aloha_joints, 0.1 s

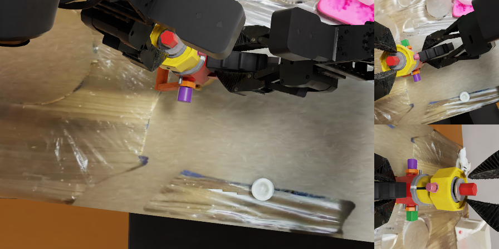R joints -64 -43 132 -82 -50 -32 10, 302 -44 70, 7 86 -51, 99 -10 -2, 26. L joints -103 10 -117 -114 62 61 -25, 309 -1 196, -5 1 -100, -91 42 5, 31. Camera 146 -210 901, 8 25 -96, 2 -97 -25
[-1.794, 0.183, -2.037, -1.993, 1.079, 1.070, -0.438, 0.32, -1.118, -0.744, 2.307, -1.423, -0.864, -0.566, 0.181, 0.27]

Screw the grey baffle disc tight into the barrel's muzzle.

[-1.794, 0.183, -2.037, -1.993, 1.079, 1.070, -0.438, 0.33, -1.118, -0.744, 2.307, -1.423, -0.864, -0.566, 0.181, 0.44]
